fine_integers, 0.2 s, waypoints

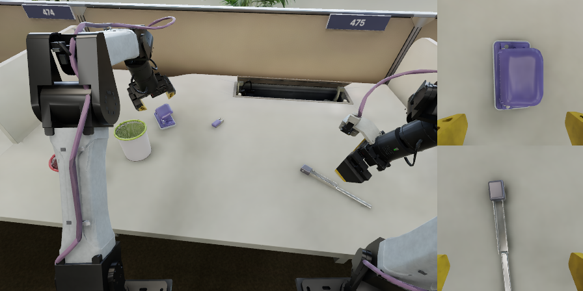R 272 -296 95, 35 34 -87, 67 -75 -3, 94. L 535 232 105, 41 -2 -91, 44 -87 21, 78. Camera -89 33 505, 72 -1 -70, -1 -100 0
27180,-29645,9506,-26745,-10093,-6791,9376,53528,23222,10545,28617,7450,6098,7783

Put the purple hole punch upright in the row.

27187,-29648,9511,-26746,-10094,-6793,9439,53655,22899,10107,28570,7398,6038,7769
